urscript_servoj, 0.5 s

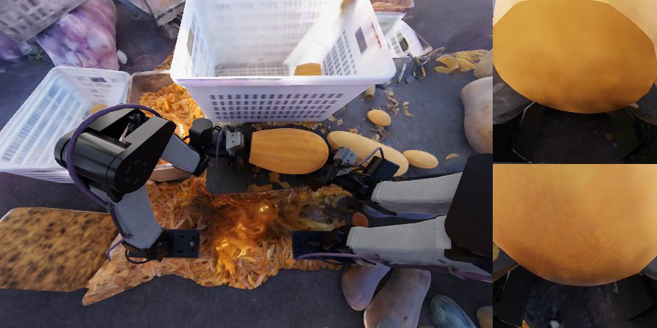R joints -31 98 16 23 -78 -61, 258 -218 24, 59 79 -18, 80 -60 2, 87. L joints -21 122 37 61 66 21, 293 -21 19, 2 -99 -17, -100 -3 2, 76. Camera 74 1 564, 32 0 -95, 1 -100 0
servoj([-0.5434, 1.7162, 0.2766, 0.3944, -1.3628, -1.0592]) # right
rq_move(0) # right
servoj([-0.3625, 2.1302, 0.6501, 1.0567, 1.1499, 0.3716]) # left
rq_move(33) # left

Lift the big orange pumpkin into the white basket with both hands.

servoj([-0.5589, 1.6795, 0.3218, 0.2604, -1.4350, -1.1227]) # right
rq_move(2) # right
servoj([-0.3580, 2.0893, 0.6643, 1.0448, 1.1794, 0.3808]) # left
rq_move(37) # left
